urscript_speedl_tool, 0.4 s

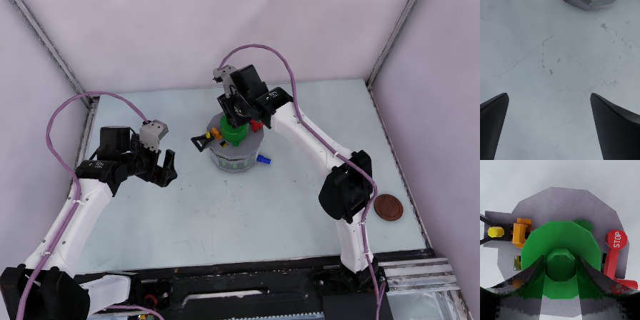R -31 717 555, -46 70 55, 76 0 65, 28. L -235 744 397, 39 72 58, 86 -7 -50, 83. Camera 923, -1 87 49, 100 1 0

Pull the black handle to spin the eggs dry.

speedl(in_tool([-0.001, -0.002, 0.005, 0.03, 0.00, -0.04]), a=5) # right
rq_move(206) # right
speedl(in_tool([0.047, 0.000, 0.058, -0.24, 0.21, 0.24]), a=5) # left
rq_move(1) # left
